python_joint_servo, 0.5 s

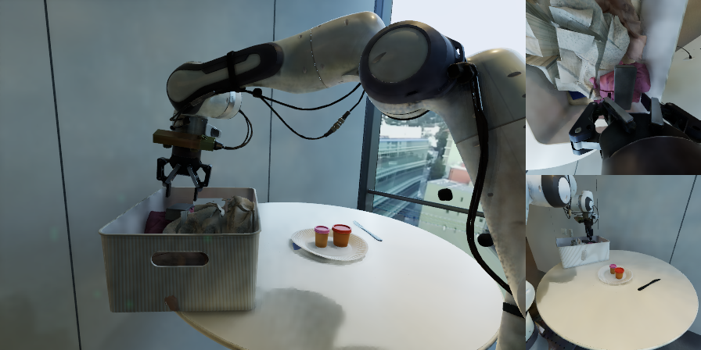R joints 3 26 14 -78 -4 110 53, 697 185 157, 9 10 -99, 60 79 13, 70. Camera 35 477 339, 74 -65 -16, -66 -75 3
arm.servo_j([0.050, 0.450, 0.250, -1.360, -0.069, 1.916, 0.931])
arm.gripper.move(0.070)

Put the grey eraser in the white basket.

arm.servo_j([0.029, 0.246, 0.252, -1.439, -0.005, 1.790, 0.915])
arm.gripper.move(0.088)
